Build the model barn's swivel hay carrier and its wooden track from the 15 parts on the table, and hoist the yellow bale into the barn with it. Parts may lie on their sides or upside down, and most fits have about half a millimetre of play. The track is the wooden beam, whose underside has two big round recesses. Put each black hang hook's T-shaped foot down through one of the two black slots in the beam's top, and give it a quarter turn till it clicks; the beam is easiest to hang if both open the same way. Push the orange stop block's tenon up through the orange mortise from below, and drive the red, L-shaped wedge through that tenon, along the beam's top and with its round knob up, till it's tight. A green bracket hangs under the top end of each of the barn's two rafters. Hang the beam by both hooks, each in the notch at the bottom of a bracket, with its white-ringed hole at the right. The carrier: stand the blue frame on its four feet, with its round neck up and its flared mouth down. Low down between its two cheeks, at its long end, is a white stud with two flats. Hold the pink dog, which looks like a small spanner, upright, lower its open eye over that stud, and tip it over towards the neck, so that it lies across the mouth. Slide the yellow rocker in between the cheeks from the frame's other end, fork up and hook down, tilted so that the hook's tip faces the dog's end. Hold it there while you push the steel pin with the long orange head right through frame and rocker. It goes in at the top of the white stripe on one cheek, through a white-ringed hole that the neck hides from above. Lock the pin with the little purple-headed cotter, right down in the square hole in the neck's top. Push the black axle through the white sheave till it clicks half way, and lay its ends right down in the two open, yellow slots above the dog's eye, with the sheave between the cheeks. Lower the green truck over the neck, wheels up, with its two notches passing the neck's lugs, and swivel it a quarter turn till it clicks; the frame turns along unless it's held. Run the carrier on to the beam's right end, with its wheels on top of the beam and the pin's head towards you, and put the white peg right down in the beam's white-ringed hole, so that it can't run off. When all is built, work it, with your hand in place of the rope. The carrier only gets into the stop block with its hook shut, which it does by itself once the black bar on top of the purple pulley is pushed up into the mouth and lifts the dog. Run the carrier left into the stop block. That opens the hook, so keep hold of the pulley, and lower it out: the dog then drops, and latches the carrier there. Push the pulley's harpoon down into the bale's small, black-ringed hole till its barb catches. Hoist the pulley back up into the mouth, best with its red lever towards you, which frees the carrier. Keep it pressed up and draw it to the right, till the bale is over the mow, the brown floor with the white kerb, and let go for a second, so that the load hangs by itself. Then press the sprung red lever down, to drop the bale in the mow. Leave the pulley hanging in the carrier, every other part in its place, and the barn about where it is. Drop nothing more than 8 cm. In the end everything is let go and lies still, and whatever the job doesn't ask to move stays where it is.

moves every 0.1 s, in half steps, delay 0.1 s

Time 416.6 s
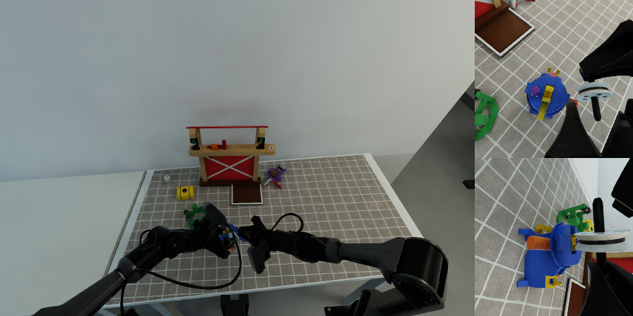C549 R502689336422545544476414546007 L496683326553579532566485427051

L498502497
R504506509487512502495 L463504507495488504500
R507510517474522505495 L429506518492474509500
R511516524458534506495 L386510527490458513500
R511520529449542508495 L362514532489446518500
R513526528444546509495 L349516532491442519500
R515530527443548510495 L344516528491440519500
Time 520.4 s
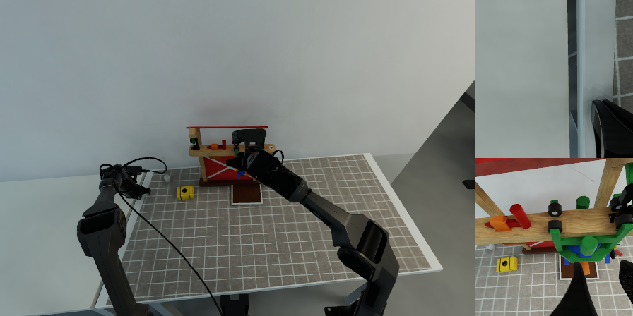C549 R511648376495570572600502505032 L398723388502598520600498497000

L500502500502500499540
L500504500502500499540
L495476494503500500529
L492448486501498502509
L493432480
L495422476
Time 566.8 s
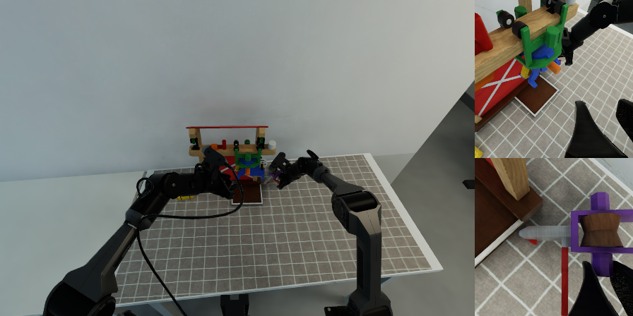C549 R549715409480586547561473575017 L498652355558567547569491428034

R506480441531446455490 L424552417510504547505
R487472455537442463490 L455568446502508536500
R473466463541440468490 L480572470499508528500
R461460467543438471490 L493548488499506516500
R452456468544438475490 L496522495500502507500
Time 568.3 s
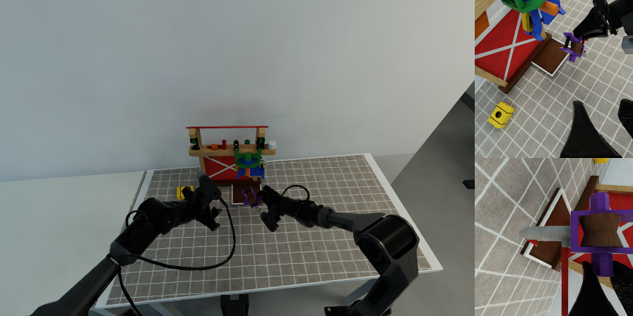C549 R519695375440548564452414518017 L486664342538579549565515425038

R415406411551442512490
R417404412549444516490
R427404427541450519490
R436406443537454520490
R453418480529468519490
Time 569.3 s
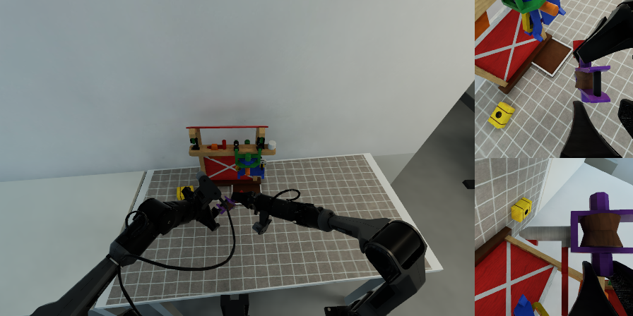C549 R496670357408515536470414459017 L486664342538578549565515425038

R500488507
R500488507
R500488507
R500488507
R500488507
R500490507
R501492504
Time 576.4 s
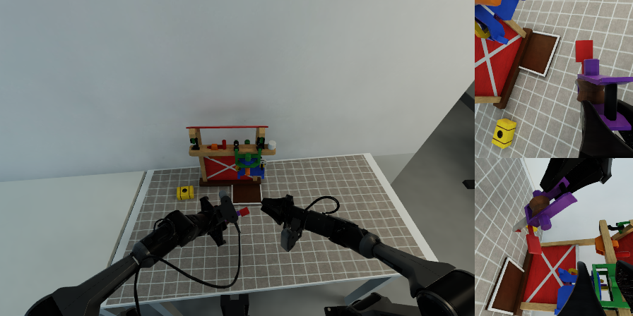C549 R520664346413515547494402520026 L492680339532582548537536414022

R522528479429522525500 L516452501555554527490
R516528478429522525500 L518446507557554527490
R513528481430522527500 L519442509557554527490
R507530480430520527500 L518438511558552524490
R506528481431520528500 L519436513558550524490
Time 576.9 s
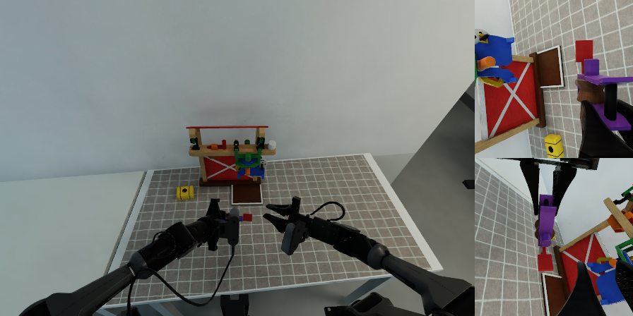C549 R522665342416519551519423561026 L493679338532574559492564423022

R499530486431518528500 L518434514555544521490
R494530489433518527500 L515434517553538518490
R486528495438514524500 L512436516546532511490
R480528500445512520500 L511438514540526508490
R472530509460510512500 L509444508528518501490
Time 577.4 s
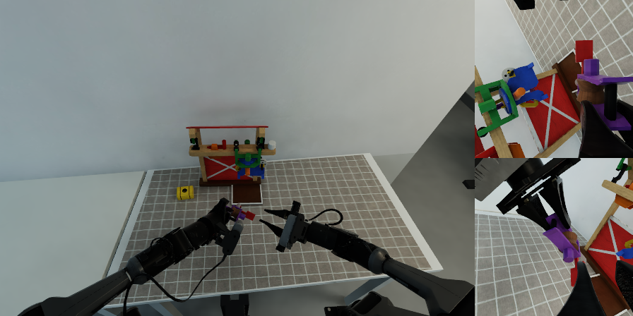C549 R519667338416522549540463584026 L495675341538563568460577451022

R464528519472508509500 L506450505519508496490
R477526519484506502500 L502456503514504492490
R491524514492504496500 L502456503511502492490
R502520509500502493500 L504458502510502490490
R502520506501500492500 L504456502510502490490
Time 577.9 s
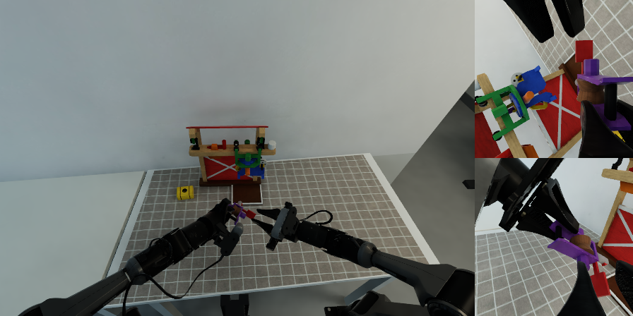C549 R514669339416523549545481587026 L495674342539560570455578458022

R502520506501500492500 L502456503510502490490
R502520506501500492500 L502456503510500490490
R505520506501500492500 L504456502509500488490
R504520505501500492500 L504456502509500488490
R504520505501500492500 L504456502510500490490
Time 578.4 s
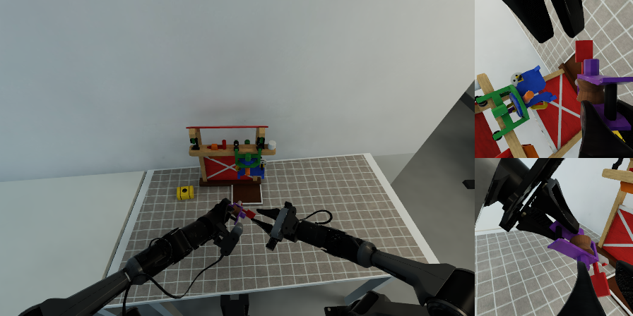C549 R514669339416523549545481587026 L495674342539560570455578458022

R504520505501500492500 L504456502510500490490
R504518505501500492500 L502458503510500490490
R504520505501500492500 L504458502510502490490
R505520506501500492500 L504458502509502488490
R504520505501500492500 L504458502509502488490
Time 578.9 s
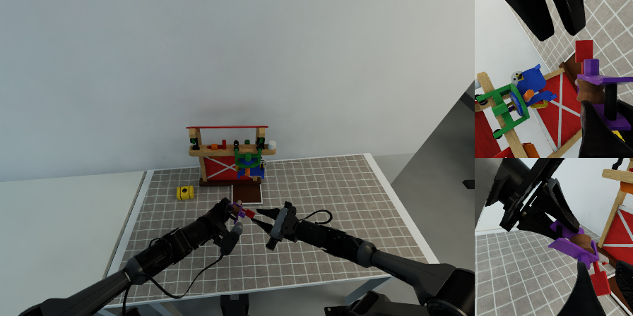C549 R514669339416523549545481587026 L495673342539560570455578458022

R504520505501500492500 L506458501509502488490
R504520505501500492500 L506458501509500488490
R504520505501500492500 L504458502510500490490
R504520505501500492500 L504458502509500488490
R504520505501500492500 L504458502508502491490
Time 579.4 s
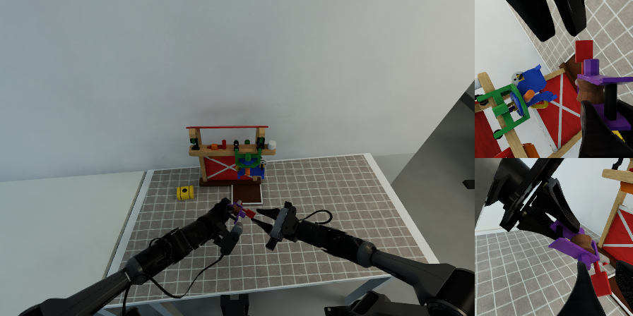C549 R514669339416523549545481587026 L495673342539560570455579458022

R504520505501500492500 L503458500508502491490
R504520505501500492500 L504458502508502491490
R504516505501500492500 L504458502509500488490
R504512502502500493500 L504458502509500488490
R504508502 L504458502509500488490
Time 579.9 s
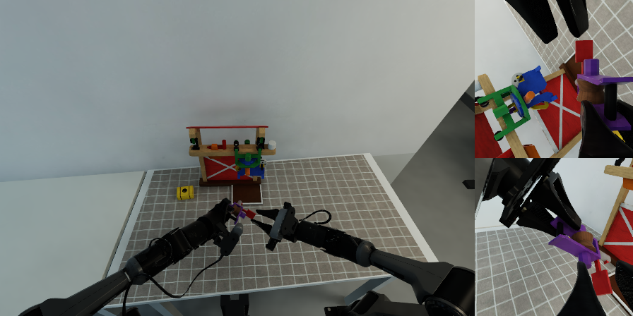C549 R513670339416524548544480587026 L495673342539560570454578458022

R502506503 L504458502509500488490
R502506503 L504458502510500490490
R504506502 L504458502510500490490
R505506504 L502458503510500490490
R504506502 L503460500507502490490
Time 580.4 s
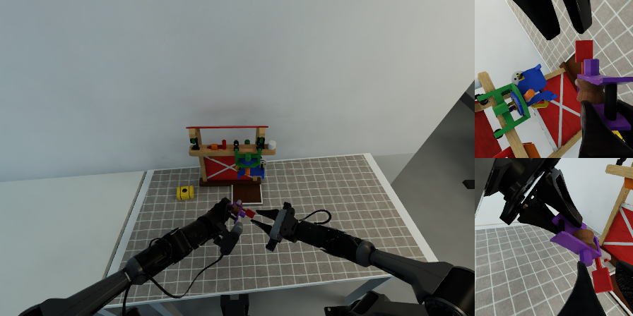C549 R514670339416525548544479587026 L495673342539560570455579458022

R502506503 L504460499507502490490
R502506503 L504460499508502491490
R504506502 L506458501509500488490
R504504502 L504458502509500488490
R504504502 L502458503509500488490
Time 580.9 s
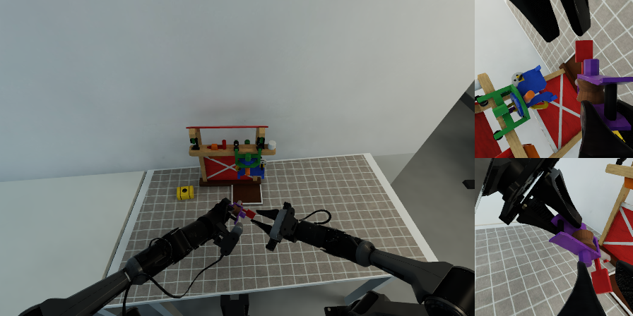C549 R514671339416525548544479587026 L495673342539560570455579458022

R504504502 L502458503510500490490
R504504502 L504458502510502490490
R504504502 L504458502508502491490
R502504503 L504458502508502491490
R501504502 L506458501510502490490
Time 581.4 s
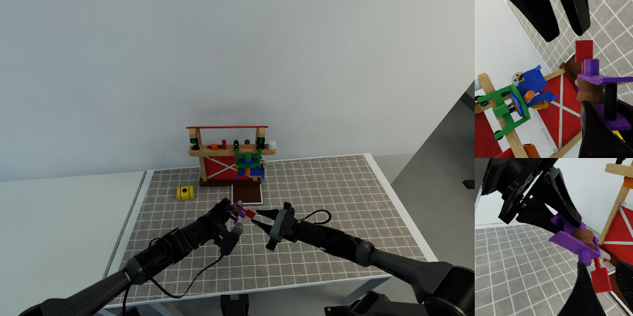C549 R514671339416525548544479587026 L495673342539560570454579458022

L504458502509500488490
L504458502509500488490
R489516508497502502500 L504458502509500488490
R476530515495504504500 L504458502509500488490
R478524514496502505500 L504458502510500490490
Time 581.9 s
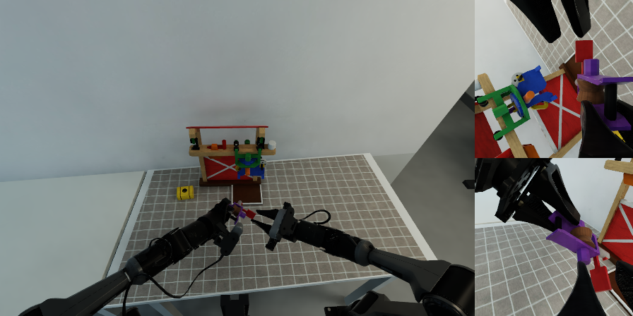C549 R513673340417526549545480587026 L495673342539560570455579458022

R476518511499502508500 L504458502510500490490
R474516509499502508500 L502458503510500490490
R473516510499502508500 L503460500507502490490
R480510510500500507500 L504460499507502490490
R482504509500500507500 L504460499508502491490
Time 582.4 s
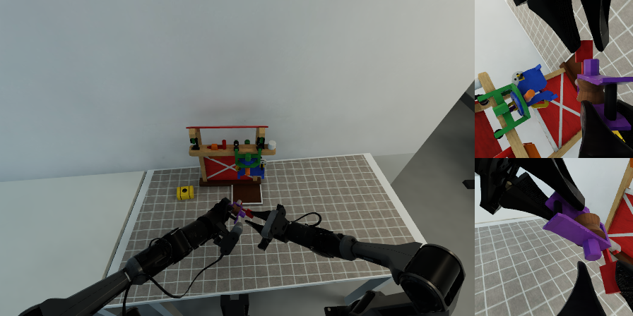C549 R509679343417526550547483587026 L495673342539560570455579458022

R482500506500500507500 L504458502509500488490
R482500506500500507500 L504458502509500488490
R486498505 L502458503509500488490
R485496506 L504458502510500490490
R482494506 L504458502510500490490
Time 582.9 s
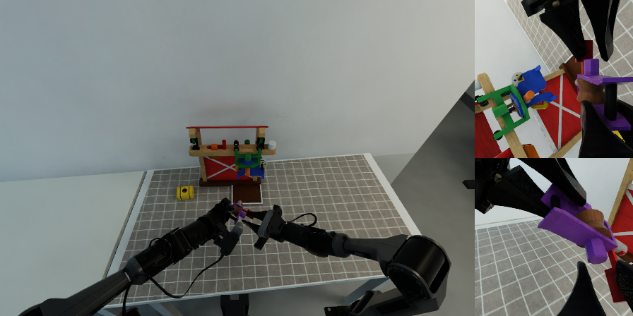C549 R507682344417526550548485587026 L495673342539560570455579458022

R482492506 L504458502510502490490
R486490505 L503460500508502491490
R491490502 L503460500508502491490
R493492500502500503475 L506458501507502490490
R494492499502500503475 L504458502509500488490
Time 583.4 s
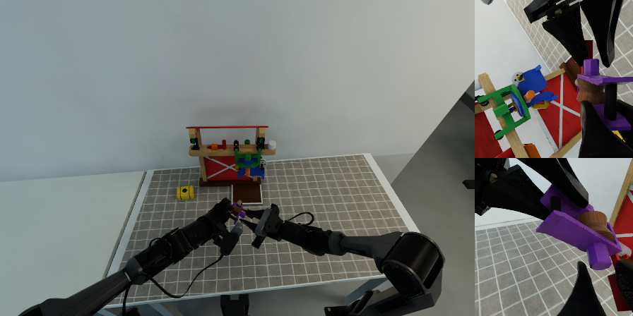C549 R505682345417525550547485587021 L495673342539560570454579458022

R496492501502500503486 L503458500509500488490
R497492502502500503486 L504458502509500488490
R497492502502500503486 L504460502507500490490
R497492502 L504460502507500490490
R497492502 L504458502509500488490
R497492502 L503458500507500490490
R497492502 L504458502507500490490
R497492502 L504458502507500490490
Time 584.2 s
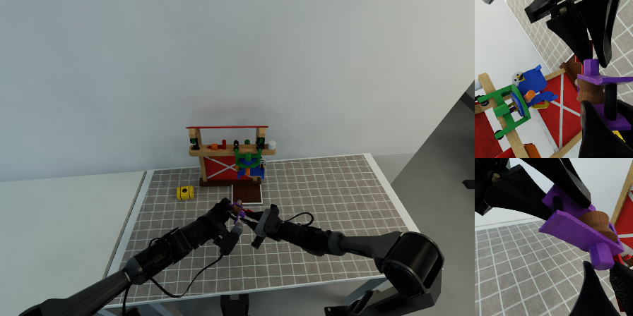C549 R505682345417525550547485587016 L495673342539560570454579459022

R498492501 L504458502507500490490
R498492501 L504458502507500490490
R498494501 L503458500507500490490
R498494501 L506458501507500490490
R498494501 L506458501507500490490
R498494501 L504458499507500490490
R498494501 L506458501509500488490
R500494500 L506460501507500490490
R500494500 L504460499506500488490
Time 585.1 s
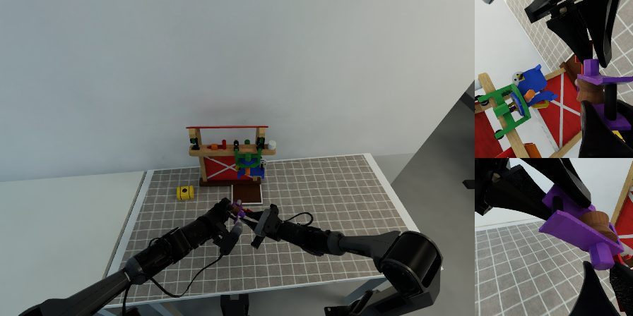C549 R505682345417524550547485587016 L495673343539560570454579459022

R500494500 L504460499506500488490
R499494498 L504460499506500488490
R499496498 L504460499506500488490
R499496498 L506460501506500488490
R500496500 L506460501506500488490
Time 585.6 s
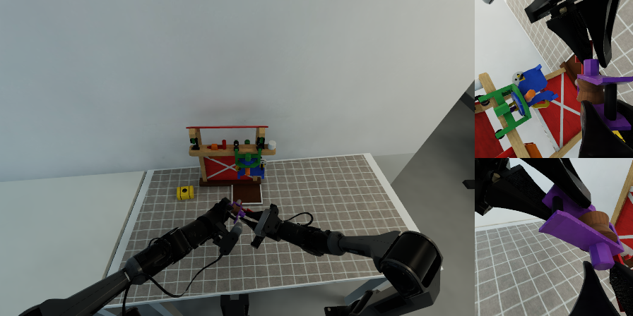C549 R504682345417524550548485587016 L495673343539560570454579459022

R500494500 L506460501506500488490
R500496500 L506460501506500488490
R499496498 L506460501506500488490
R499494498 L506460501507500490490
R499494498 L506460501507498490490
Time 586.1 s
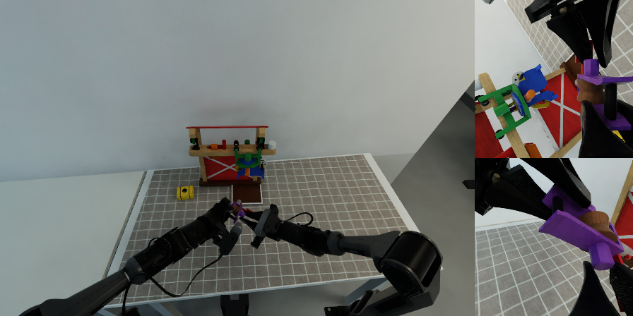C549 R504682345417524550548485587016 L495673343539560570454579459022

R500494500 L504460499506498488490
R500494500 L506460501506498488514
R499496498 L506462501506500488511
R499496498 L495450484506500488508
L486440468504500489500
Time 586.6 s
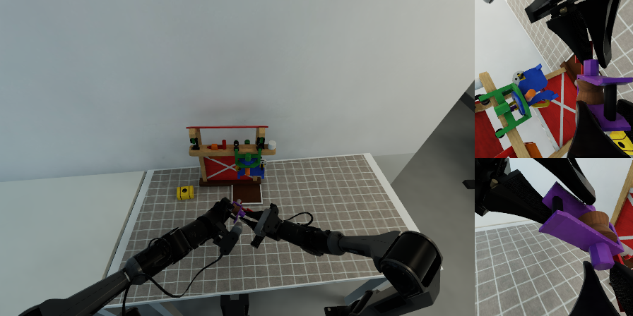C549 R504681346417524550548484587016 L495673342539559571455579459032

L480434460506500491500
L478436459504500492500
L485446473504500492500
L492456486506500491500
R496496505487508509490 L498462494507500492500
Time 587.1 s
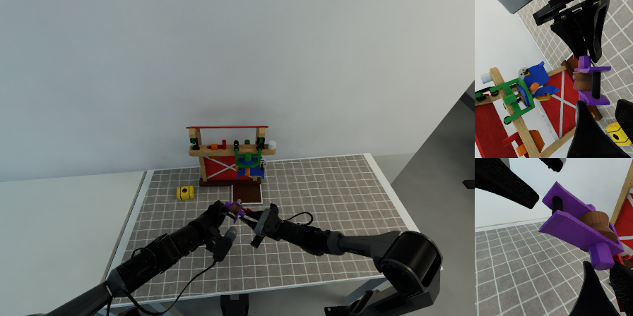C549 R504681346417524550548485587016 L491667336540559571456580459032

R493496515477516519490 L500464497507500492500
R492498523464528529490 L500464497507500492500
R493504530456536535490 L499466498507500492500
R495510534451540538490 L499466498507500492500
R498516534450542540490 L499466498507500492500
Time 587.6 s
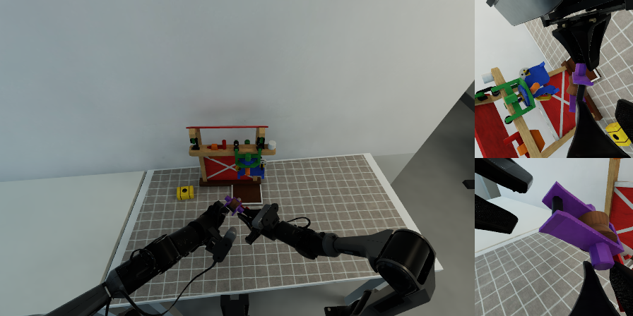C549 R503681348422522558561508579016 L492667336540558571456580459032

R505522534451544538490 L499466498507500492500
R508528531451544538490 L499466498507500492500
R512536533453546537490 L499466498506500491500
R517544533455548536490 L502470499505500494500
R519550533458548534490 L503478500
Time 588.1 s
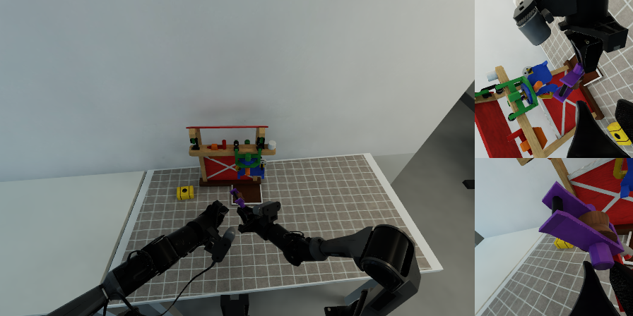C549 R503686354437525573574547548016 L491665336541557571457581460032

R521556535458548531490 L501482502
R521556542464544529490 L501486502
R521556549469540525490 L501486502
R514550552479528518490 L501486502
R508544554487518509490 L501486502
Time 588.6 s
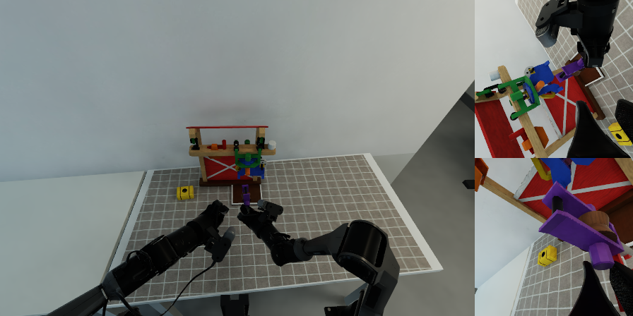C549 R506697362455535583571570509016 L491664336541556572458581460032

R506528538492510503490 L501486502
R503518518 L500488500
R502512503 L500492500
R502512499 L500496500
R502512499
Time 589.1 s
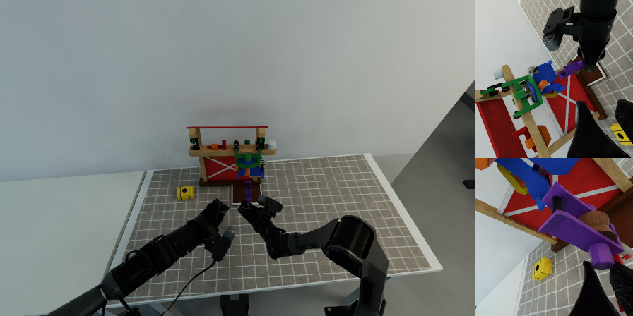C549 R507700368460536584569573502016 L492663336542555572458582461032

R502512499
R502512499
R502512499
R502510499
R502506499
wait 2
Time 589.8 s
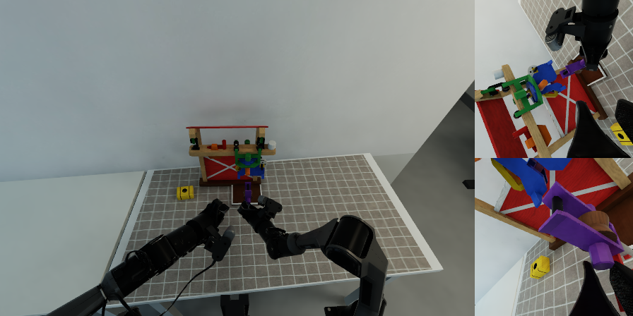C549 R507701367460537584569572501016 L492663336542555572458582461032

hold
hold
hold
hold
hold
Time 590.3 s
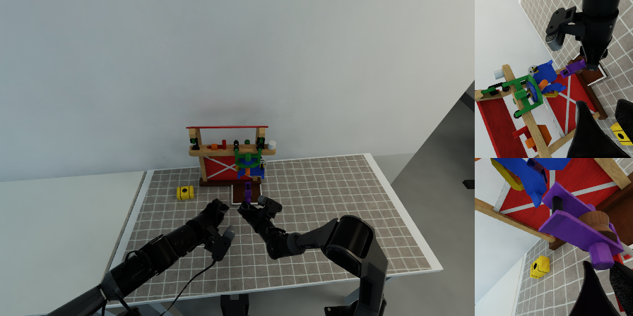C549 R507701367460537584569572501016 L492663336542555572459582461032

hold
hold
hold
hold
hold
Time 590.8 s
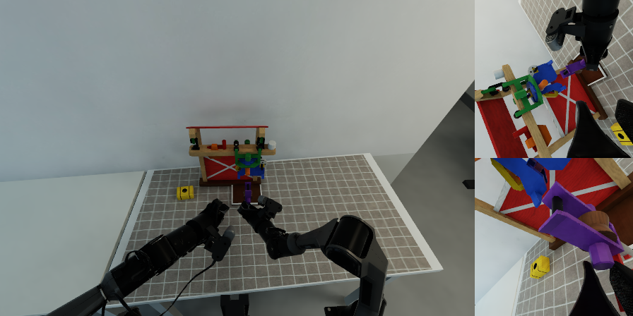C549 R507701367460537584569572501016 L492663336542555572459582461032

hold
R499502506
R498504511
R496506515
R494504519501500502490
R493500520
